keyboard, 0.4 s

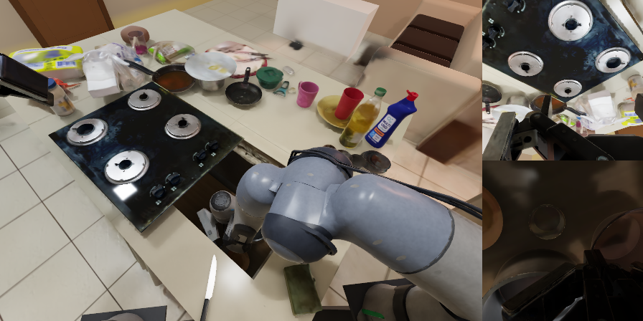R -17 975 335, 4 99 14, -51 -10 86, 6. L -336 229 264, -8 86 51, -99 -2 -11, 88. Camera 1077, 4 81 58, 100 -5 0

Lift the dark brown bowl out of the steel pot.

R> f12 x6
